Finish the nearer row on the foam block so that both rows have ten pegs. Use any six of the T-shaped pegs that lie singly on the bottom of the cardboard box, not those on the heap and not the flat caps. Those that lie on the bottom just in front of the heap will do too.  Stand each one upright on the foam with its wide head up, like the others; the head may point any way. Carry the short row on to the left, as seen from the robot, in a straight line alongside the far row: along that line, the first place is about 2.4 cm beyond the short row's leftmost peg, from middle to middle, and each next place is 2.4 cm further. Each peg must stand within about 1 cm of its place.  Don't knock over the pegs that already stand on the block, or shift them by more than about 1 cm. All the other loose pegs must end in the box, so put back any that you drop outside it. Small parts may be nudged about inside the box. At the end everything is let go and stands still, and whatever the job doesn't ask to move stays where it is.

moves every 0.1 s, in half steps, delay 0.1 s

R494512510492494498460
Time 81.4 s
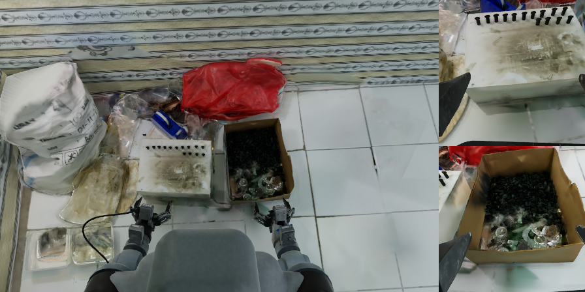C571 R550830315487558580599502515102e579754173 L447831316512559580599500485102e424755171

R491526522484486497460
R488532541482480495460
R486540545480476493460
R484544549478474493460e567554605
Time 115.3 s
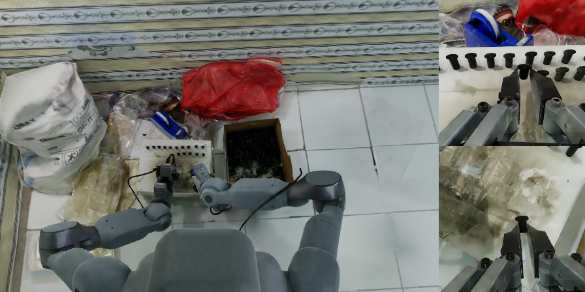C571 R484859340479590537587500549008e583755302 L457857366508542590600499492012e391765266

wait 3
R500510500 L500516510
R500518500 L499530522
R502520498 L497530518
R502518498 L493522512
R500512498 L496516504
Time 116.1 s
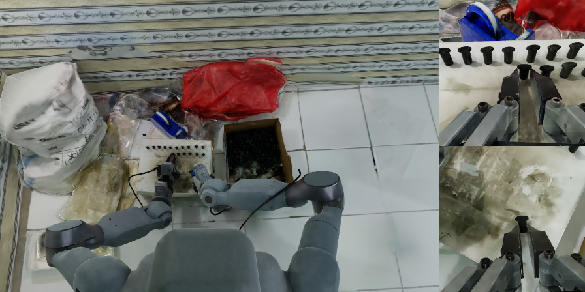C571 R484862340479590538588500548008e582756302 L457861369508542590600499491012e393767267

R500508500 L500514502
R500504500500500500511 L500508500498500502514
R500502500500500500511 L500504500498500502507e502506490
R500500498500500500508 L500502498500500500505e500506490
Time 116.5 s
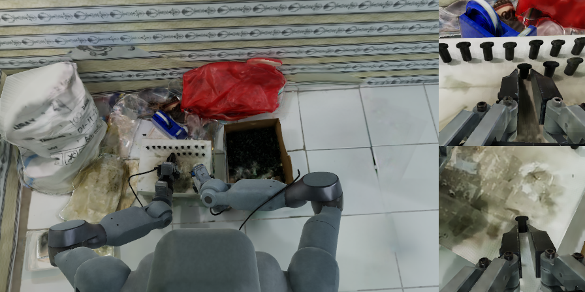C571 R484863340479590538588500548013e582757302 L456863369508543590600500491016e395768267

hold
hold
hold
hold
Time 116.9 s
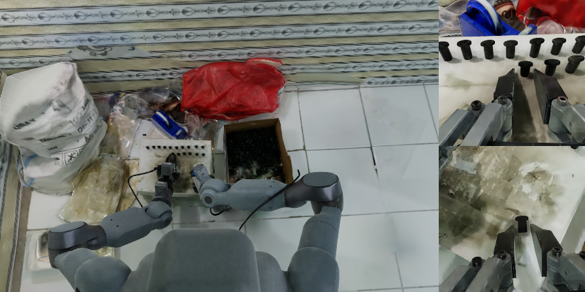C571 R484863340480590538588500548018e582757302 L456863369508542590600500491019e394769266

R502482498 L500490490
R502466496 L497480478
R518456505500516500500 L513482471484494497500
R533456510500532500500 L533492472468488492500
R549462510500538500500e527518469 L556480489467486488500
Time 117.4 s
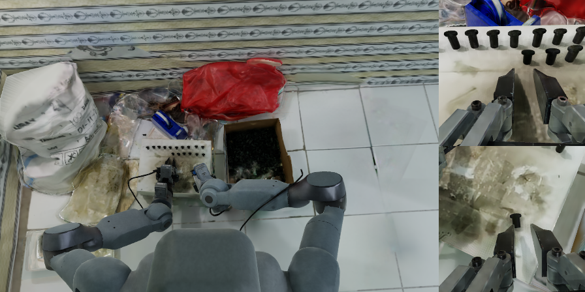C571 R487857340483591539591499541018e584756301 L456863364505551586600499495019e392767265

R554466507498538502500e530518465 L556480499469486489500
R562472509498540502500 L558486501467488490500e525514515
R565474513500540502500 L556486505467488490500e529516517
R565484511500538500500 L542488508467486490500
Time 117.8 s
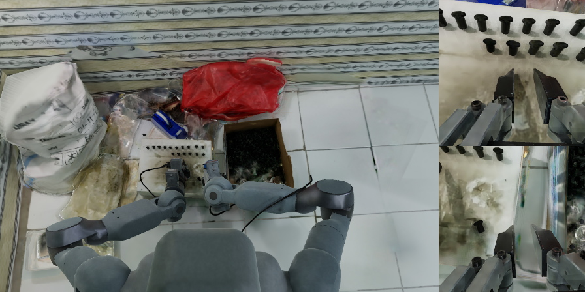C571 R500851342495591542599499514018e590758296 L467862362501571571600493506019e395768269

R567490511500538500500 L538488508467486490500
R563500513500538500500 L531488511468486492500
R565508513498540500500 L526492509468486492500
R563520513498540500500 L522494507468486492500
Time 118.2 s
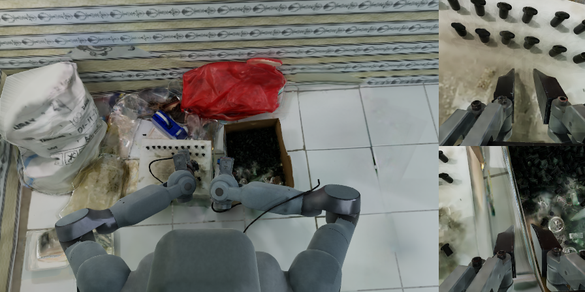C571 R513850345506591541599500486018e593760292 L475862361501587550598489518019e402770275

R563528515500540500500 L520494505468488492500
R561542513500540498500 L524494499466488492500
R561548513500540498500 L524496493466486494500
R557554511500538498500 L523496487468488494500e545506528
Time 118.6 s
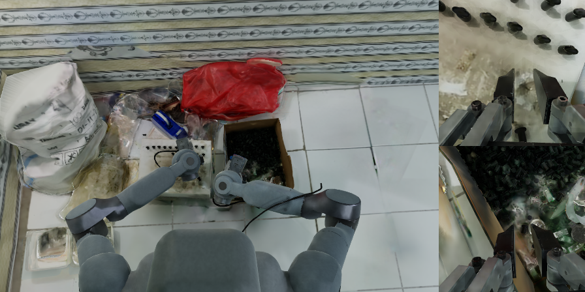C571 R525856347518591538591500459018e593763288 L481862359503596526595489529019e410770282

R555556511500538498500 L517498481468488494500
R534540506500524500500 L506500490478492497500
R534542506500524500500 L501498488480492497500
R540548508500530500500e482512499 L501498474472490493500
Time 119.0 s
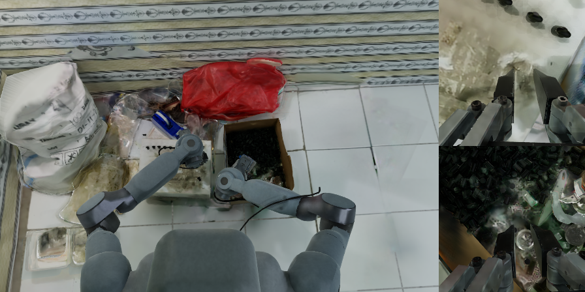C571 R533865349526591533580499440018e590766286 L485861354506600506593492536019e417770287

R536542506500526498500e484506503 L499496482478492495500e499476530
R532534506500522498500 L493494486482492497500e490470533
R526532507500522500500 L489494480482494499500
R528532505500520500500 L487496481482494499500
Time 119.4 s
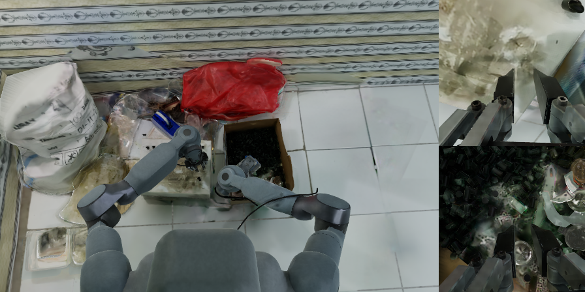C571 R539873350531591528568499427018e587768286 L486860349511599490590494542019e417767292

R524528503500516498500 L491498484486496499500e493476522
R512516501500510498500 L496498496492498498500e489472525
R510512504500510500500 L488498497492498500500
R510512504500514500500 L490498490490496498500
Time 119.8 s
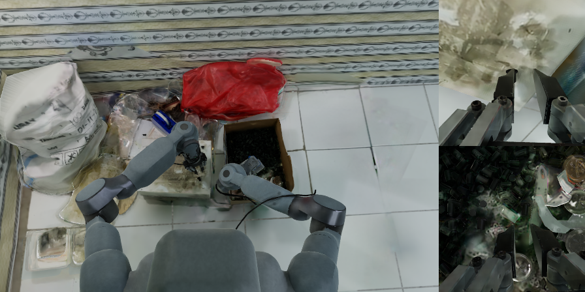C571 R543878350534591525561499421018e584770285 L485859346513597481589497544019e417764295

R514514501502514500500 L491496488488496499500
R510514500500512500500 L494494492488496499500e499486514
R512514499500512500500 L496494494490496498500e499484514
R510512504500514500500 L492496492490496498500
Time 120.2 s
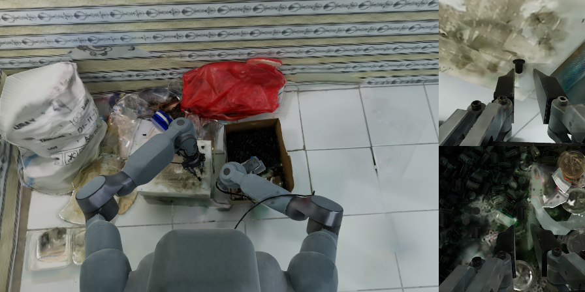C571 R545880350536590523554500416018e583772285 L485858343516595473588499547019e417762297

R508510502500510500500 L492500492492496498500
R506504502 L494500498
hold
hold
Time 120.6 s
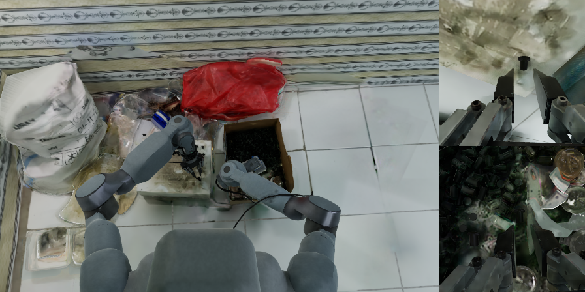C571 R546881350537590521549500413018e581772285 L484858342517594470588500548019e417762297

hold
R506514506 L502512498
R512528509 L506528494
R514528507 L506532492
R512524503 L504528490
R506514504 L500518496
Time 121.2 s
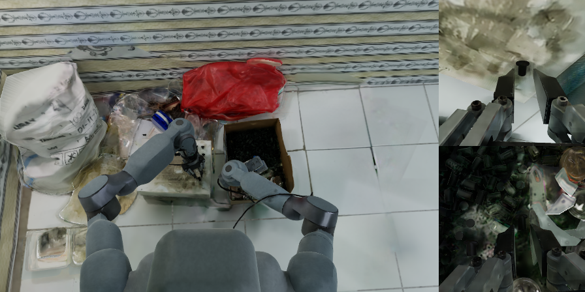C571 R548886352537590521549500413018e579773284 L485862341517594470587500549019e419763297

R504510500 L500512496
R502504500500500500489 L498506498500500502488
R500502500500500500489 L500504498500500502488
R500500500500500500493 L500502498500500500493
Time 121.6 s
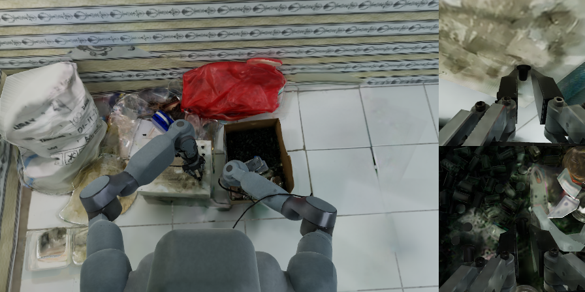C571 R548887352538590521549500413011e579774284 L485864341517594470587500549013e419763297

hold
hold
hold
R498482500 L498494500
R496464498 L500484500
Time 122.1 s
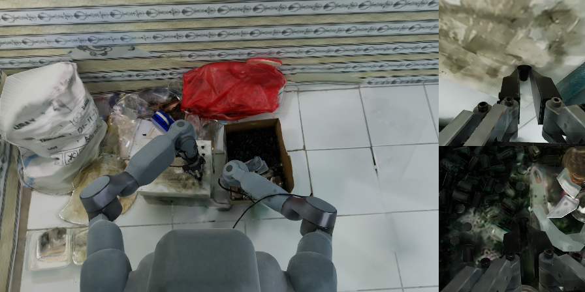C571 R548887352538590520549500413008e579773284 L485864341517594469587500549012e419763297

R486452503500488502500 L494484508514506503490
R476448505500476502500e532490495 L493486518528512507490
R468446502500468500500e534488494 L489490517534516508490
R458448496500464502500 L491492512534516506490
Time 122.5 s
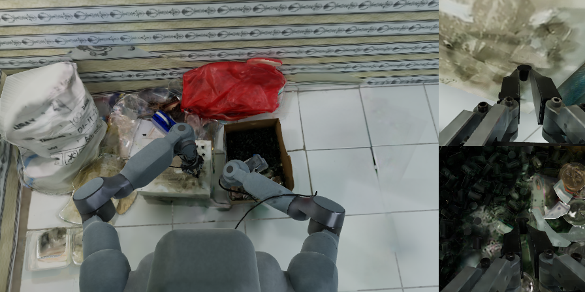C571 R546878352536590524557499418008e585771284 L482862344511598482589498545012e414762295

R456446496500460502500 L485492513534512506490e449482484
R456442498502460502500 L481494513534512506490e451482484
R450442496502460502500 L477496517536514506490
R448444494500460500500 L477496515536512506490
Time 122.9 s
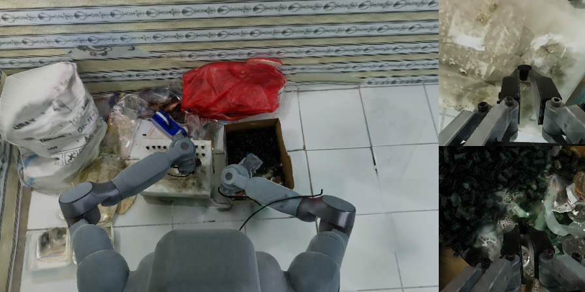C571 R538868351527591532577499436008e591767285 L477861349505600507593493536012e405760291

R446446495500460500500 L474500509534510506490
R444448495502462502500 L476498511534510506490
R442456491502462502500 L473500511534510506490
R438460491502460502500 L473500511532510506490
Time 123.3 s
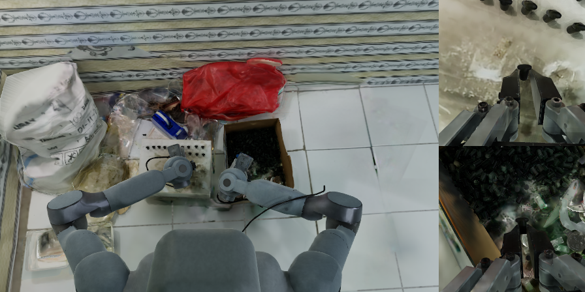C571 R528858349517591538591500460008e595763287 L471860354501594533596489527012e397759285

R433468489502460502500 L468502509532512506490
R431474489502460502500 L469500511534512506490
R427486485500460502500 L466502510532510506490e476506461
R425492485500462500500 L468502509532510506490e482508461
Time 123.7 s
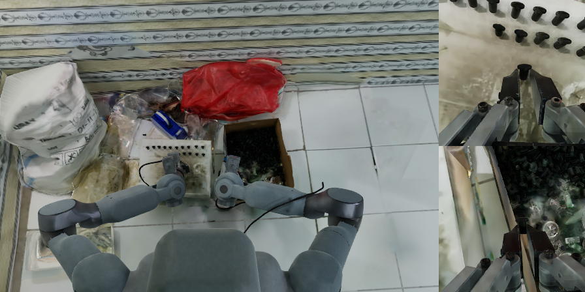C571 R515853347505591542599501487008e595760290 L464859358500583556598489516012e391758279

R427502485502462500500 L466500510532510506490
R427510485502460500500 L462502510532510508490
R437518485500462498500 L462504510532510508490
R445516491500468498500 L466504508528508509490
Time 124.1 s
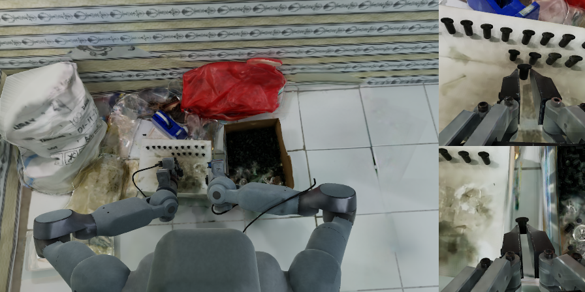C571 R499854343492590542599502515008e591760294 L458858362502566576599490506012e388759273

R466512496500478500500 L472506503518506507490
R474510497500480500500 L480504505516506505490
R476510497502480498500 L480500509518506505490
R474510497502482498500 L482504505516504505490
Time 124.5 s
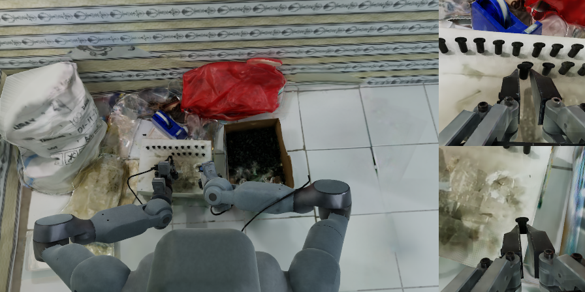C571 R491856342485590540595502531008e588759296 L454857364503553585600494500012e388760270

R480508495500484498500 L486504505514504503490e505514482
R490504500500490498500 L494504502508502502490e503512482
R492504502502492498500e494504498 L490502502508502502490
R488504501502490498500e494504500 L494496506512504503490
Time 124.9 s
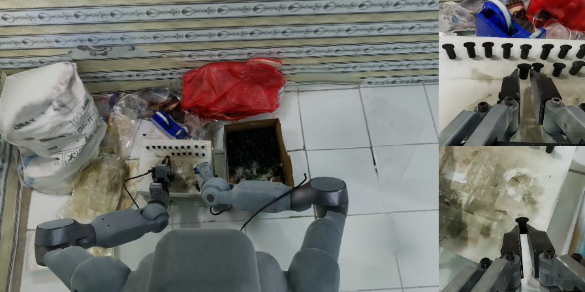C571 R488858341482590539591501540008e586759298 L452857364505545589600496496012e388762267

R486508495500490500500 L490500506512506503490
R488506497500490500500 L492504502512506503490
R490506498500490498500 L490502504514506505490e509518478
R494502502500494498500 L494504500506502504490e507516478
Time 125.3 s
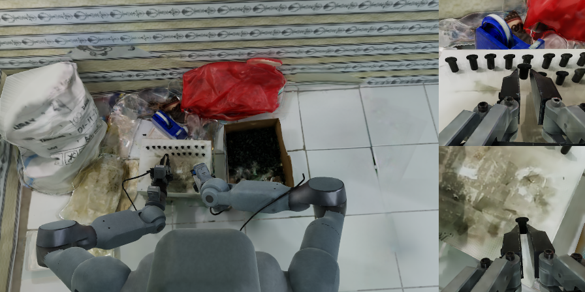C571 R485859340480590537588501547008e585759298 L451856366508536593600499491012e389763266

L492504500
L498498504
hold
hold
